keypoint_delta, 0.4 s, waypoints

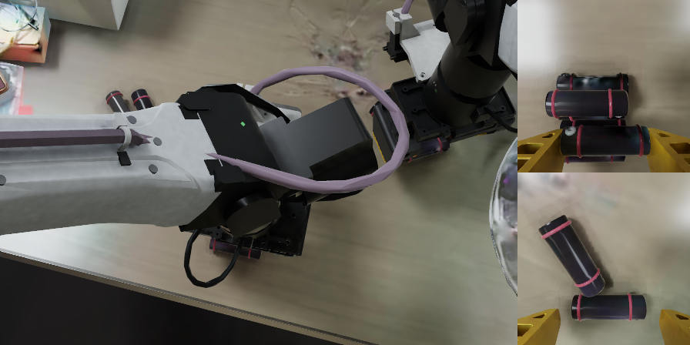R 206 670 338, -1 100 4, 95 0 32, 66. L 21 660 244, 7 96 26, 98 -2 -20, 51. Camera 703, 4 92 40, 100 -4 0

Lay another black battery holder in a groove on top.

R501516497505500498497501496 L494507503483503498505500494
